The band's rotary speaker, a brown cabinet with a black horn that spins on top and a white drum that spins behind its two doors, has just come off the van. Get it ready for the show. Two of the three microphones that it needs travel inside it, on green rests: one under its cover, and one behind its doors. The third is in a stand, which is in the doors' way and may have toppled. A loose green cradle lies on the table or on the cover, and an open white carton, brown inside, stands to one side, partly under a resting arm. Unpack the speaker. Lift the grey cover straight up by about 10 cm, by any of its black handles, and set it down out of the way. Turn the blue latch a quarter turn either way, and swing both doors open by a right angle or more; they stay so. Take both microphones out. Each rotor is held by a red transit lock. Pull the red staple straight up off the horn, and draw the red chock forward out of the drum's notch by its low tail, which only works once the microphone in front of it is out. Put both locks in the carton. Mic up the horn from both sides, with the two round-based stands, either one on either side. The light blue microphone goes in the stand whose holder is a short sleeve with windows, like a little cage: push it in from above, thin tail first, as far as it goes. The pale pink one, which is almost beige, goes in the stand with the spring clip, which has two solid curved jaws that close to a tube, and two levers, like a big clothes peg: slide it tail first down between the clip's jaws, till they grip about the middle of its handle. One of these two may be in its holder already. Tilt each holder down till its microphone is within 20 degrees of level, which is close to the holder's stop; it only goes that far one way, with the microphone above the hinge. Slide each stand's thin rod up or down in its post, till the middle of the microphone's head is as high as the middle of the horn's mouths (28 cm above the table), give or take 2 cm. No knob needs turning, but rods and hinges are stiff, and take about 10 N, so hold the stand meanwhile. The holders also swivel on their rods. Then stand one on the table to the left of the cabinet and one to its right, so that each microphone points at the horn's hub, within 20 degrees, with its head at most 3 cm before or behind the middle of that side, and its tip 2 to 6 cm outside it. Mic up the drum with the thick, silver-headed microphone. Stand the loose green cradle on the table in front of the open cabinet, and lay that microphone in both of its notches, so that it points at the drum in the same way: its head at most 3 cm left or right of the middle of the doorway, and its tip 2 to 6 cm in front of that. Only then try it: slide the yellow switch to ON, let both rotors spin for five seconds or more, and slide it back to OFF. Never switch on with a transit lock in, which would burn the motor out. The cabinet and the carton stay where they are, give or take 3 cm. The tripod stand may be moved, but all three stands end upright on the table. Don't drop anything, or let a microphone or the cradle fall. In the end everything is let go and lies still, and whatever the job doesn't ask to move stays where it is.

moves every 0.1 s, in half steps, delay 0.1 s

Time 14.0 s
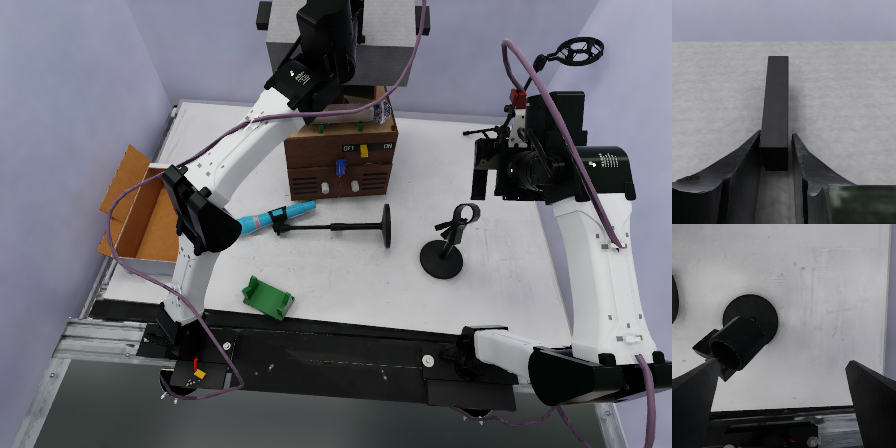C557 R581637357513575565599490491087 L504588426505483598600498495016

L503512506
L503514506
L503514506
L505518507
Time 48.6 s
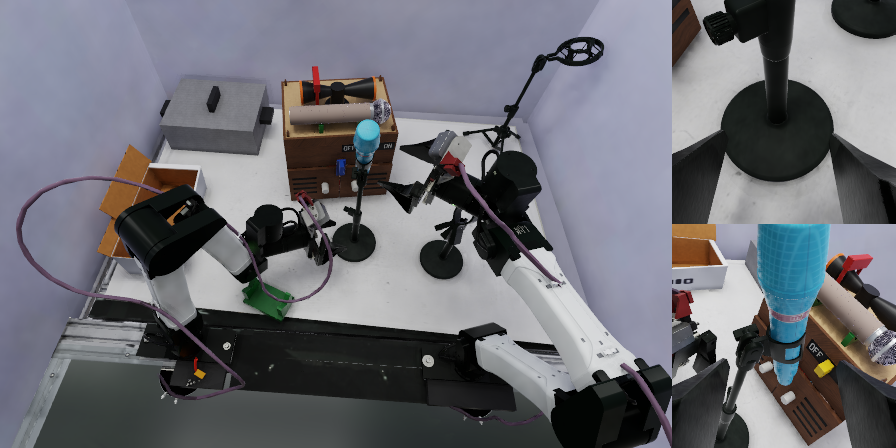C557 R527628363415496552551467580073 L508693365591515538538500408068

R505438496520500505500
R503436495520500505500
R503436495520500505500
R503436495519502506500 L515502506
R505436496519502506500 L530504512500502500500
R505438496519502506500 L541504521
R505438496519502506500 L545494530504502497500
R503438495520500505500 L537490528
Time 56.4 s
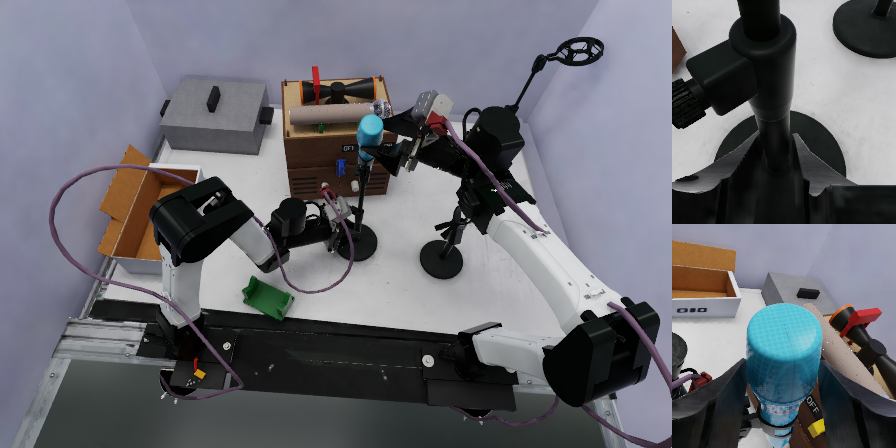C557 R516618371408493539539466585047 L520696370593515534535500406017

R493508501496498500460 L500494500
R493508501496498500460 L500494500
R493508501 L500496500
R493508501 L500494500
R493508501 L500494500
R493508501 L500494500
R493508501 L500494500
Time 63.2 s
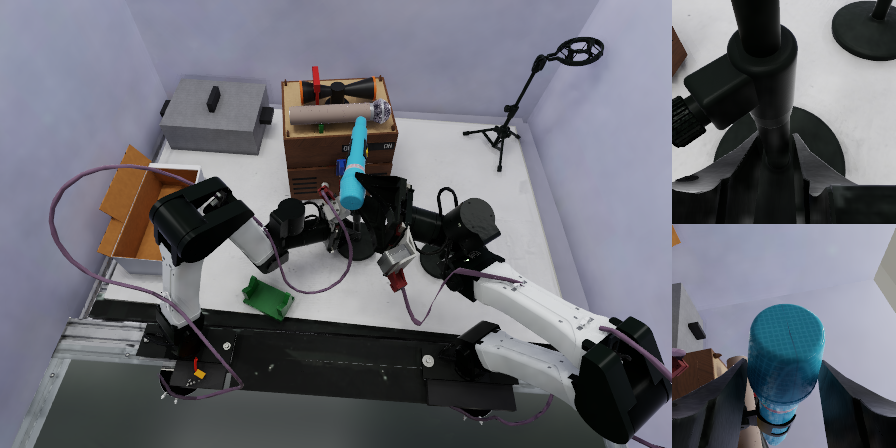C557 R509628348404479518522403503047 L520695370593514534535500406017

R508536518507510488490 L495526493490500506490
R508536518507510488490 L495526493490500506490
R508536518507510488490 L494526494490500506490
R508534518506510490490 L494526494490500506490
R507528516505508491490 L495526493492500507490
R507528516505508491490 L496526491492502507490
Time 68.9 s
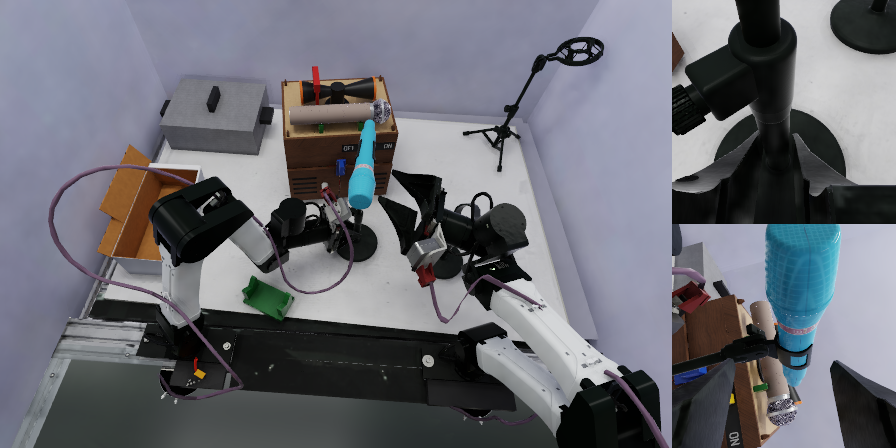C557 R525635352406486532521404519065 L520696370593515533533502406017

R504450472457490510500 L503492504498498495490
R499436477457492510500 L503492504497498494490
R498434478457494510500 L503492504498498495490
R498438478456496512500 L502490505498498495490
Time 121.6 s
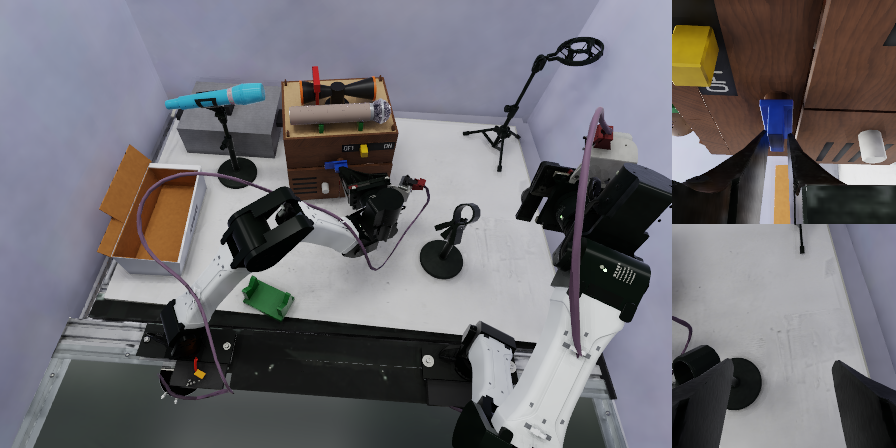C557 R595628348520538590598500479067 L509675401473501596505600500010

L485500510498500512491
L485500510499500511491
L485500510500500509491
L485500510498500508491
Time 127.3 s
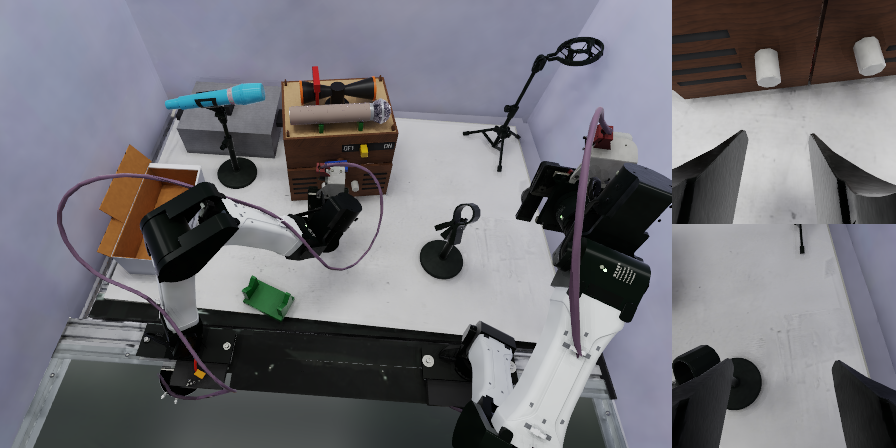C557 R595628348520538590598500479067 L499692388502534594600501498040

L503490499
L503490499
L503490499
L503490499
L503490499
L503490499
L502490501
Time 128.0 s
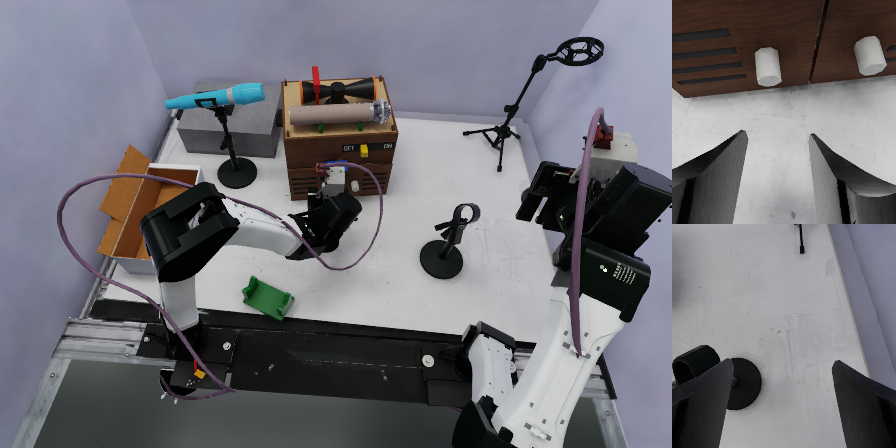C557 R595628348520538590598500479067 L499692388502534594600500498040

L502490501
L502494501
L501496498
hold
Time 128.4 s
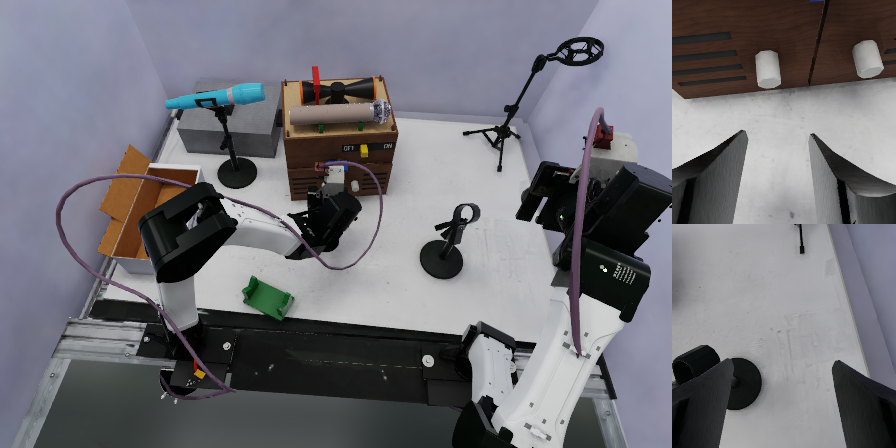C557 R595628348520538590598500479067 L499691388502534594600499498040

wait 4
L496504519500496500500
L493510537500492500500
L493516553500488500500
L496522569499486502500
L499528564499488502500
L500528553498490503500
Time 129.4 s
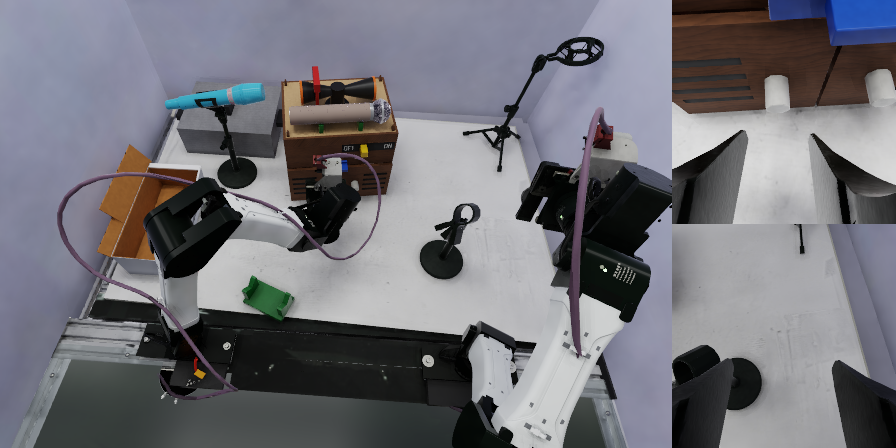C557 R595628348520538590598500479067 L497692395497534594600498504040

L499526543498492503500
L501522542499492502500
L502520533499494502500
L501518523
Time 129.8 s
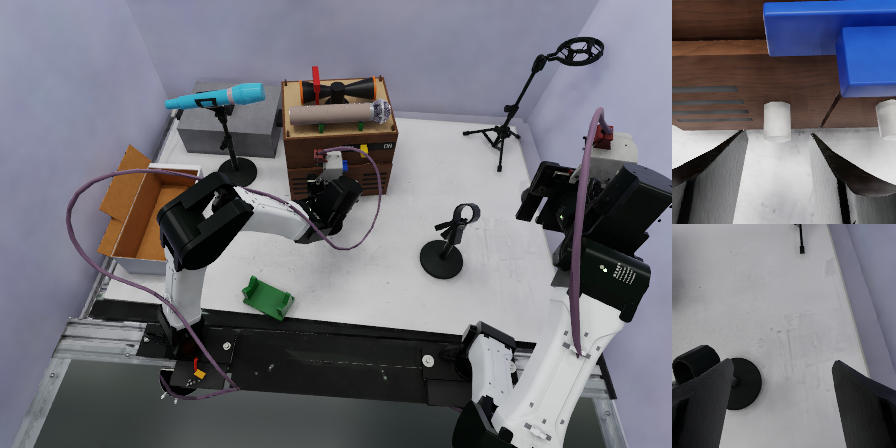C557 R595628348520538590598500479067 L497693400493534594600499508040

L501516514
L503514511
L503514511499498502469
L503514511499498502469
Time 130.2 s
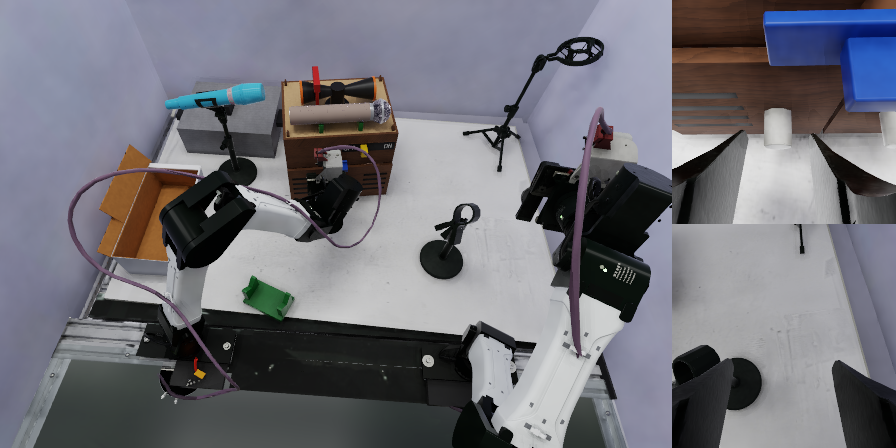C557 R595628348520538590598500479067 L496694401492534594600499509036

L503514511499498502478
L500514512500498504492
L500514512500498504492
L500514512501498503492
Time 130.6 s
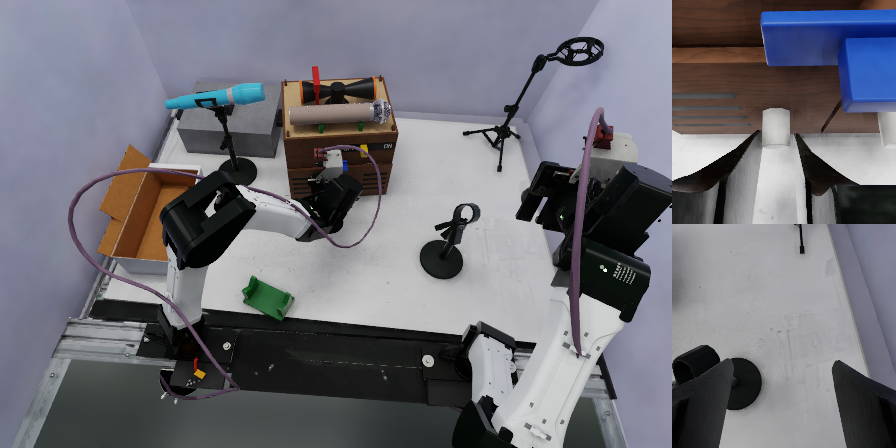C557 R595628348520538590598500479067 L497694401492534594600498509018

L500514512
L500514512
L498514499501510503490
L497514489501522503490
L492514473500538504490
L489514459497550505490
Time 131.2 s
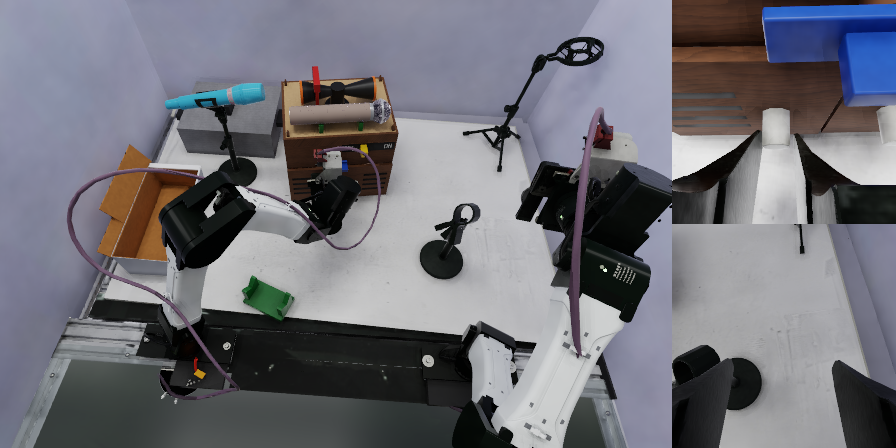C557 R595628348520538590598500479067 L497694401494533594600498507018

L484514454496556507490
L480514454496558507490
L475514454495558509490
L471514454495558509490
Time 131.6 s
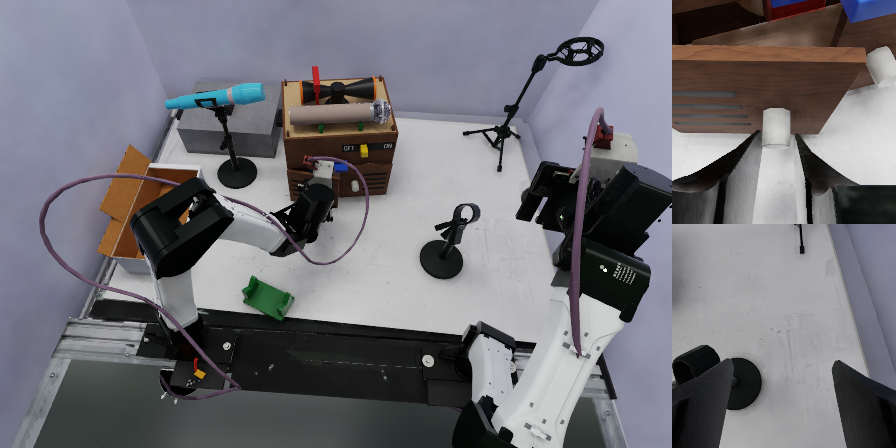C557 R595628348520538590598500479067 L495694395517533593599498483018

L467514456494558510490
L463514456496558511490
L456516459496558511490
L453516462496558511490
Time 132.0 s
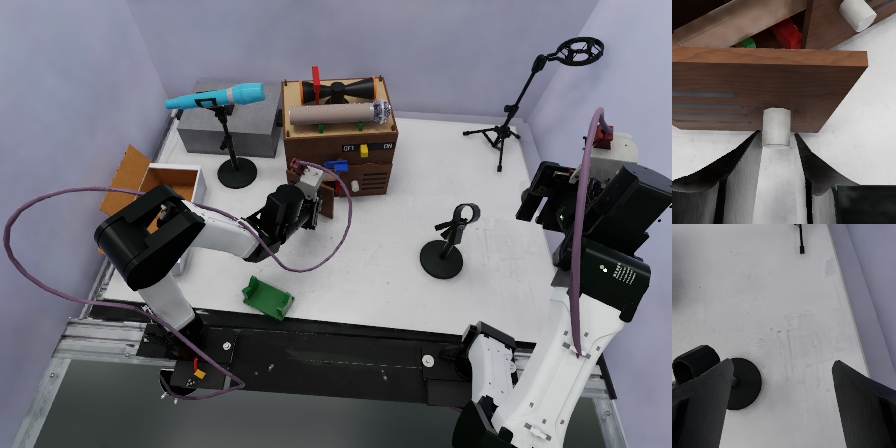C557 R595628348520538590598500479067 L491694388545536582588497453018

L449516464496558511490
L445516467498556512490
L442516472497556514490
L439516475498554515490
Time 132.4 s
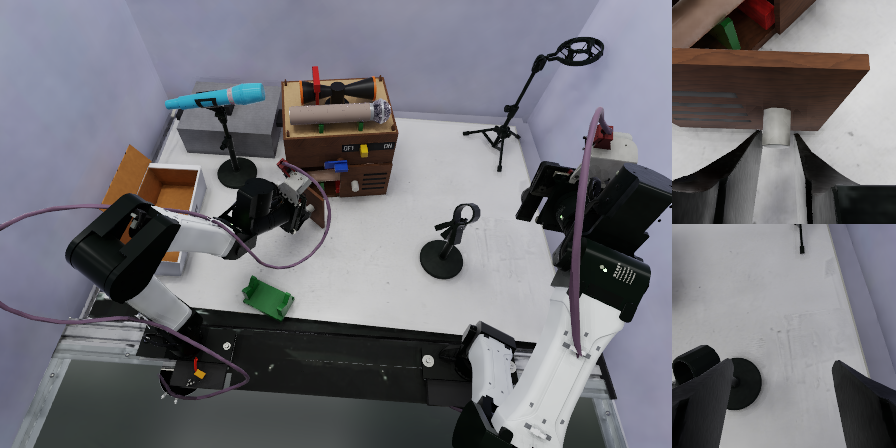C557 R595628348520538590598500479067 L487694383564538567573497432018

L435516482498554515490
L432516487498554515490
L432516494498554515490
L432516498498552515490
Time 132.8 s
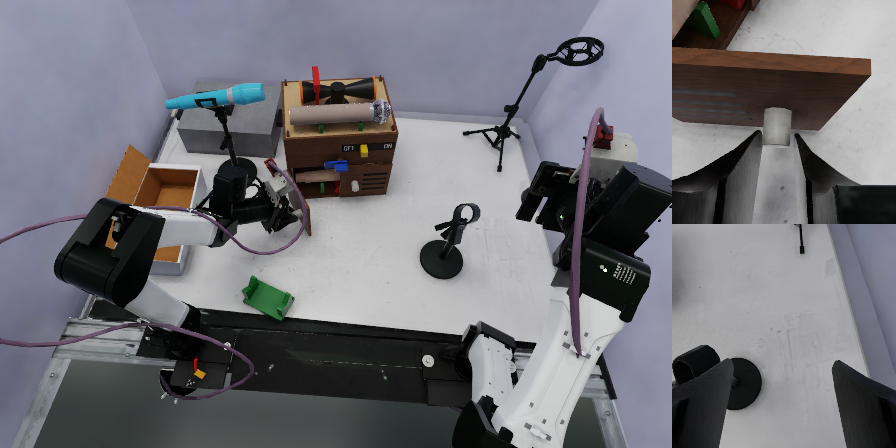C557 R595628348520538590598500479067 L480694380579541546551498414019

L433516506499552513490
L434516511502550513490
L446516511503534511490
L450516515505530512490
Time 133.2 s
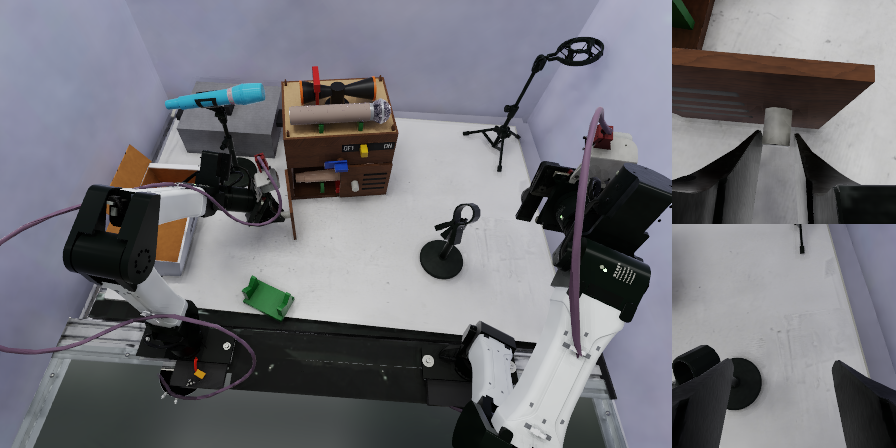C557 R595628348520538590598500479067 L472694379588544518522497403019

L451516521508526511490
L453516522507526513490
L455516523508522511490
L457516524508518509490
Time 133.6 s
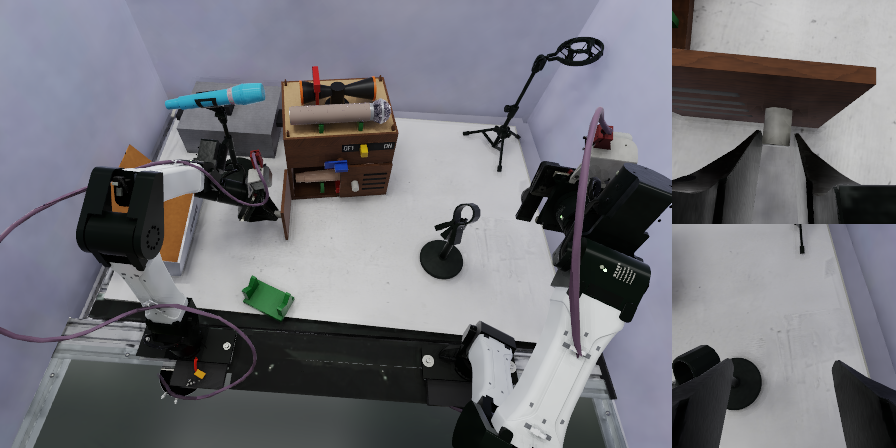C557 R595628348520538590598500479067 L469694379589545506509496400019

L458516525508518509490
L457516527508518509490
L457516528508518509490
L462516527509510508490
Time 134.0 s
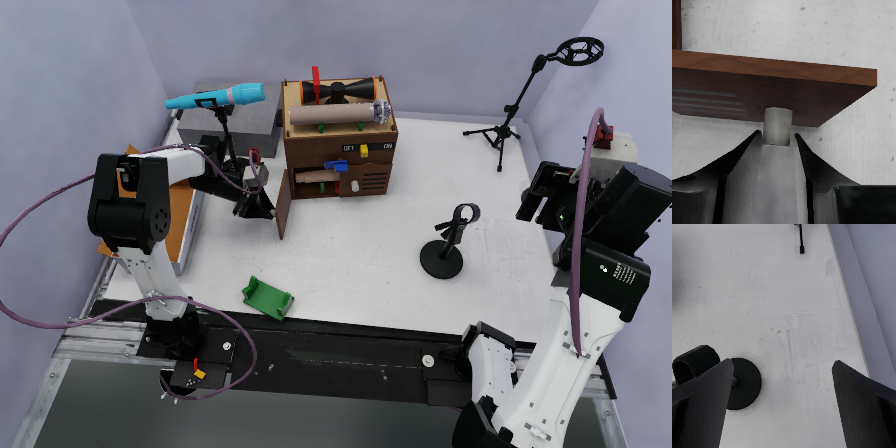C557 R595628348520538590598500479067 L466694380589546496498495400019

L466516524511504509490
L470516524511500509490
L471516523509498508490
L473514524508498507490
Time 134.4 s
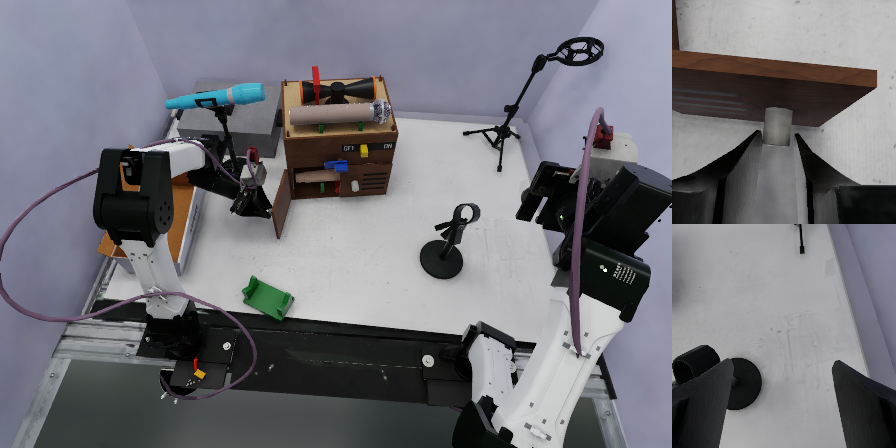C557 R595628348520538590598500479067 L465694380588547492492496400019

L474516522508498507490
L474516522508498507490
L474516522506496506490
L474516522506496506490
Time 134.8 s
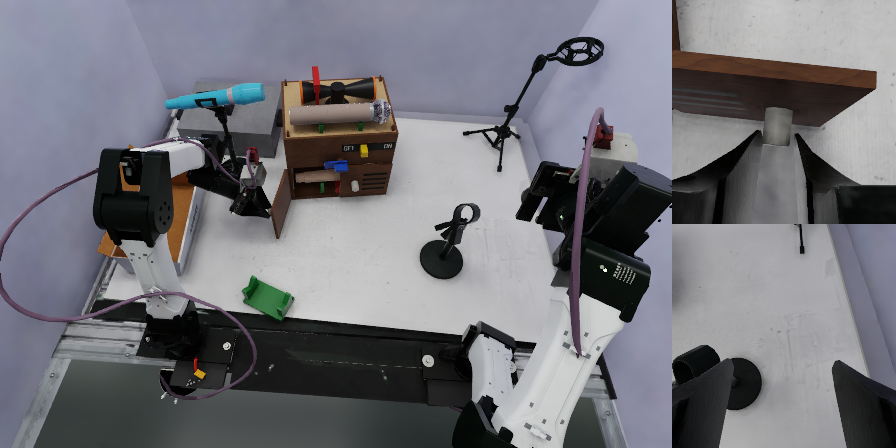C557 R595628348520538590598500479067 L464694380588547492492497400019

L476516523506496506490
L475516520506496506490
L474516522506496506490
L476516523506496506490
L477516521506496506490
L477516521506496506490
L477516521506496506490
L476516523506496506490
L475516520506496506490
L477516521506496506490
L479514520504496505490
L479514520504496505490
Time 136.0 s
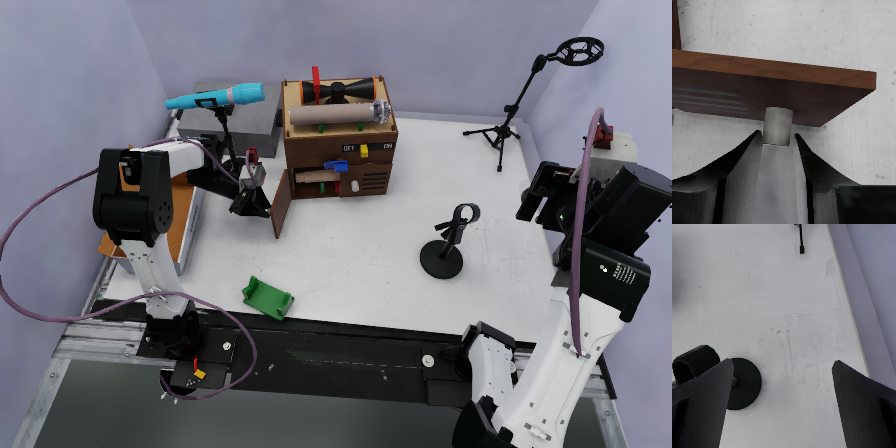C557 R595628348520538590598500479067 L464694380588547492492498400019

L479514520504496505490
R477496512499496497493 L490506510504496505514
R456490526498492492493 L502500501504496505508
R434492539499486486484 L502500501504496505524
R439490544500492479488 L513492489501500498515
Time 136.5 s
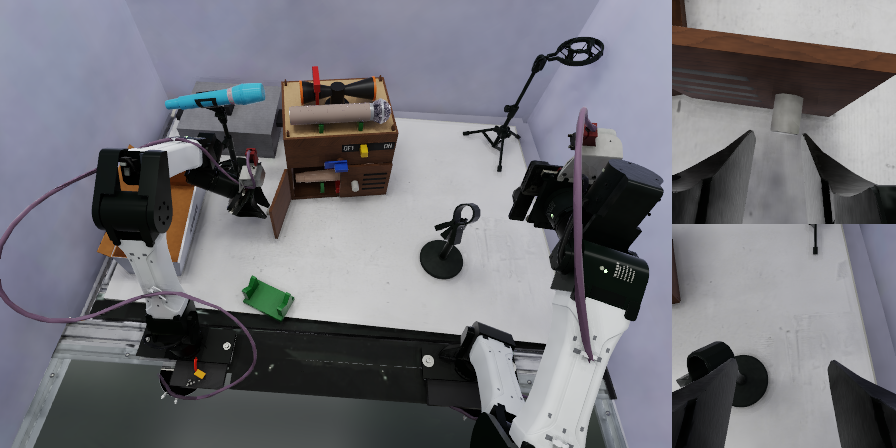C557 R588629350512539591599497488060 L462696382585552495494500400030

R458488543504502477492 L517488487499500493513
R463498546506504473494 L518490480495502493500
R465510547508504470495 L519488479493502492500
R477514537508506474500 L520488477493502492500
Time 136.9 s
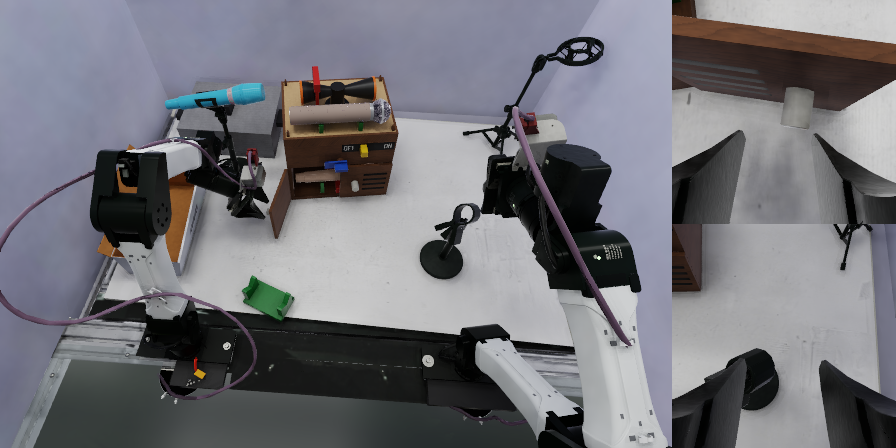C557 R576629356505540592599486501048 L461696384584554497495503400044

R475532536506502469500 L506474478494502490500
R474540538507498463500 L492458477494502490500
R478534531507498467500 L492458477494502490500
R471538532507492467500 L485432478495498488500
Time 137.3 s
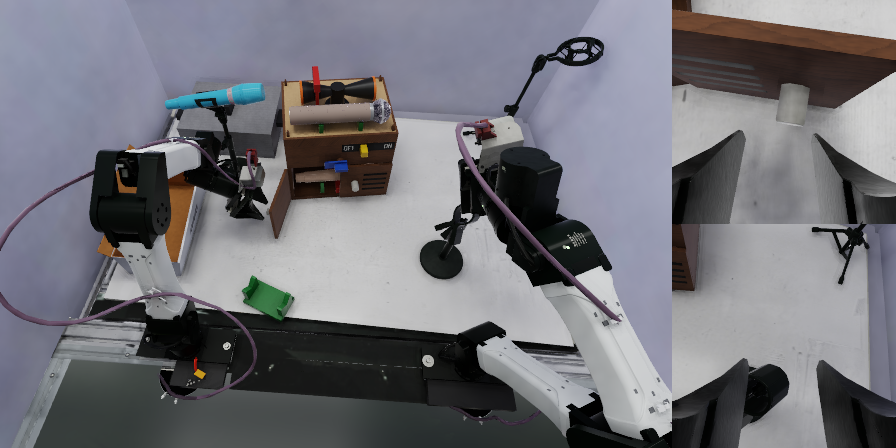C557 R569635360505538592596472507046 L460696383584554497495501400044

R472534533510492466500 L481412478497494489500
R474534529509492468500 L485412473497494489500
R465540529508488465500 L503404467500482488500
R462540534512488463500 L523406455499472486500
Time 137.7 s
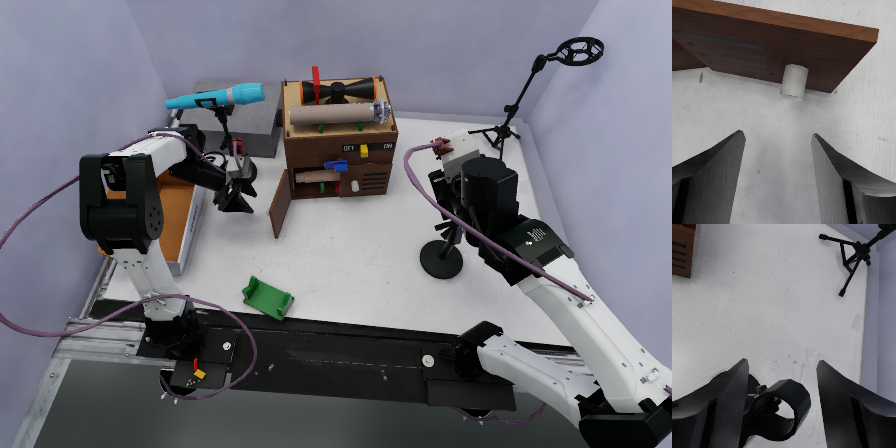C557 R563644365503538592589457514046 L454687383584554502500503400044

R467532530510490469500 L533426454494474485500
R464540530510490466500 L539430455494466483500
R461536533512488466500 L546438464490462481500
R466530527512490470500 L546460464487470481500
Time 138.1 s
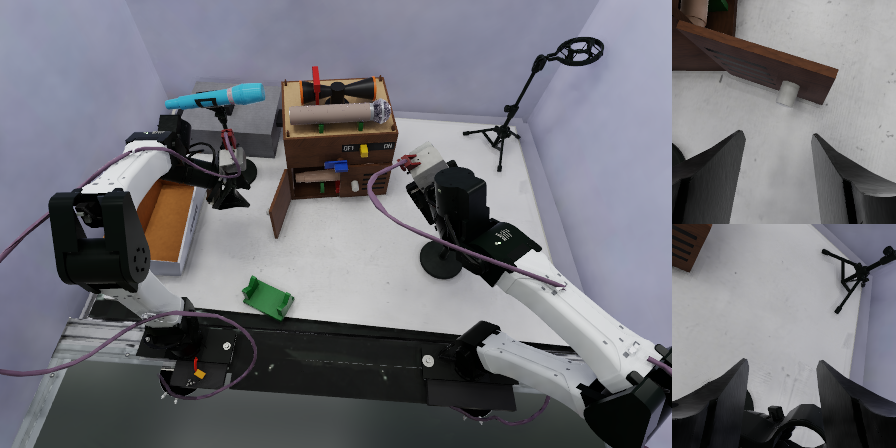C557 R556651368501536593580443521046 L455675378583552518516507402044

R461540529510488466500 L548444467491468483500
R460540530512488466500 L545440473494464483500
R465532526511490472500 L539458471490468485500
R460542526511488467500 L541452468491466483500
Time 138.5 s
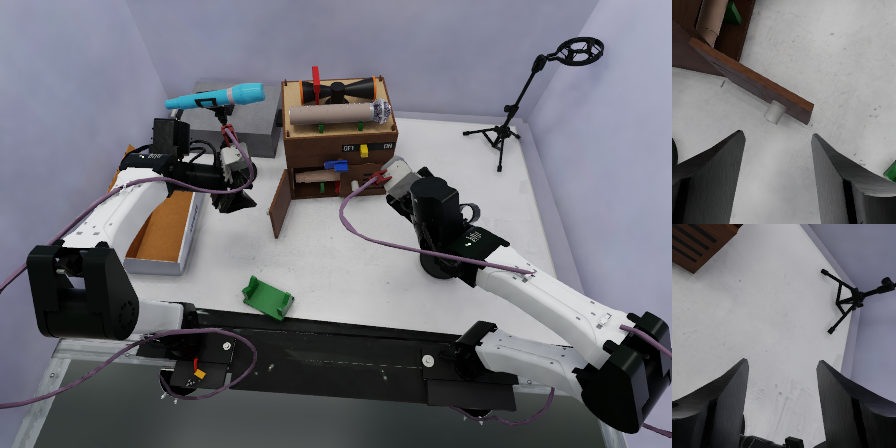C557 R549659372498535594567431527046 L459667374581549533534507406044

R458538529514488467500 L540448470493462484500
R463530525514490471500 L536464472489468487500
R460538526513488468500 L536458470492464486500
R457536528516486468500 L533454475492460486500
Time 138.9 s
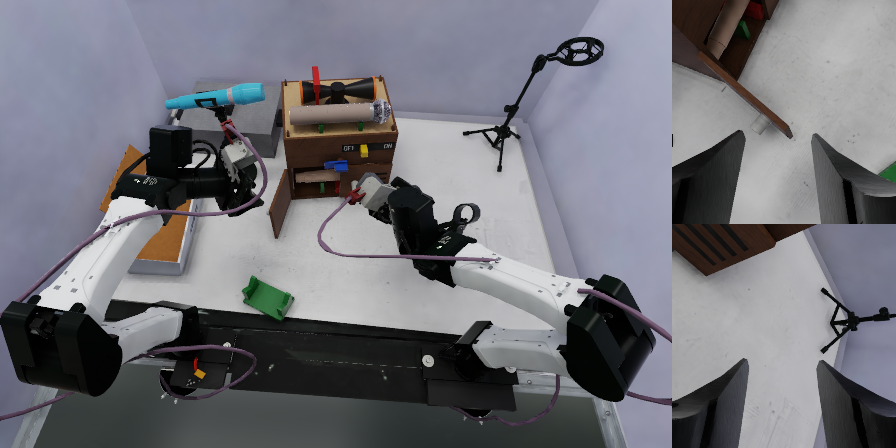C557 R543667376496534594554422531046 L463659369576546545548506412044

R463528525515488474500 L531466478492466489500
R457538524515486469500 L528464479494466490500
R454536525516486468500 L521462487494464490500
R459528520516488475500 L522466489496470491500
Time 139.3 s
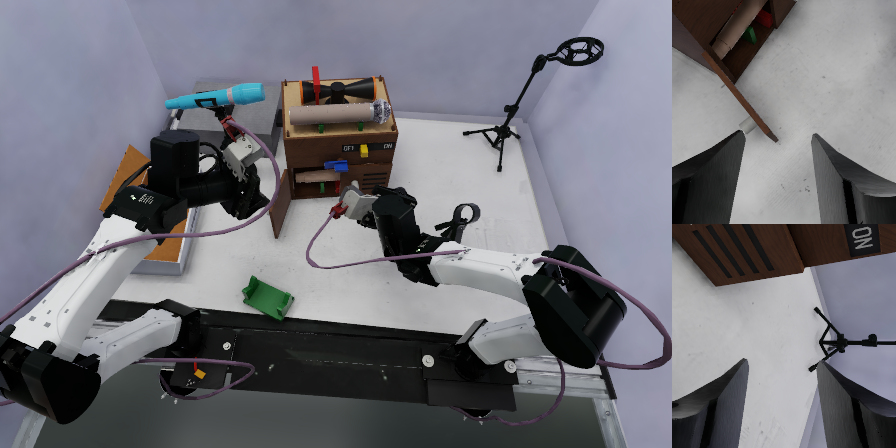C557 R536675380492532595537413532046 L467653365568545558564503423044

R458538522515486469500 L515468494498480492500
R458534522517486470500 L506476501499488493500
R460526521516488475500 L506486501498494495500
R458528518515488474500 L511488497
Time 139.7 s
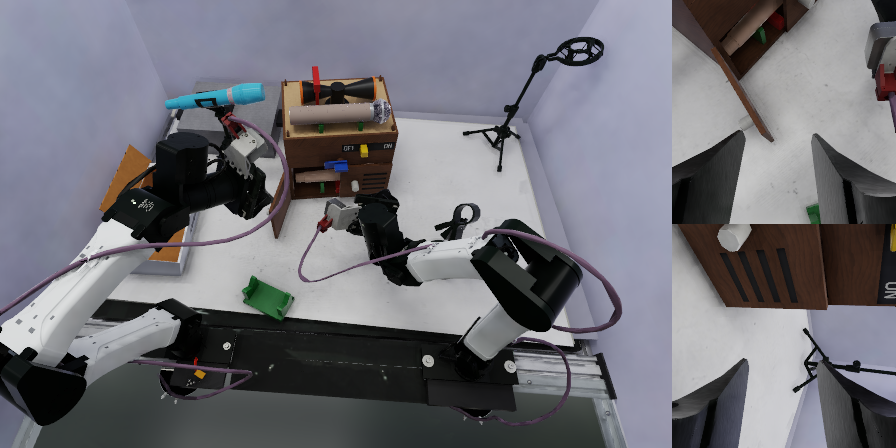C557 R530684384489530595519407531046 L468650365561545565572502431044

R460514519516488479500 L515488494500504496500
R459508520517488482500 L516488493500508496500
R460502521517490487500 L518486492500508496500
R464488519516492493500 L518486492500508496500
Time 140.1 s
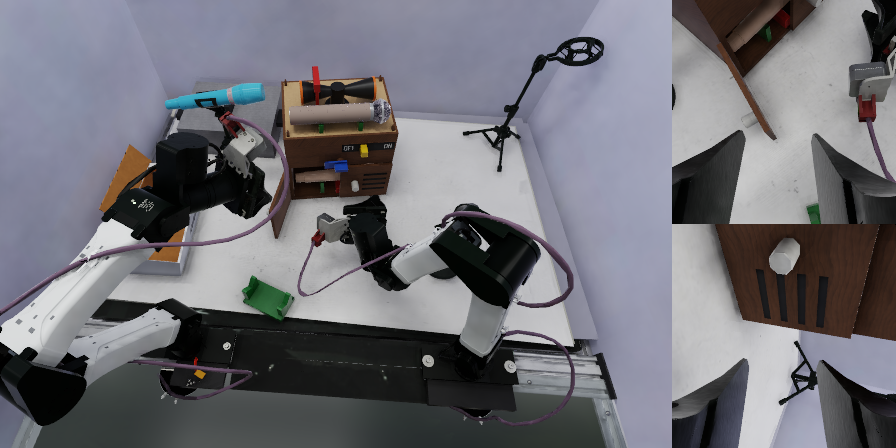C557 R526692386488530595503405530046 L467650365559545567574501433044

R465482517515492497500 L518486492501508494500
R467484514513494498500 L520486493501508494500
R467490514511494497500 L520486493501508494500
R468496512509494496500 L520486493503510495500
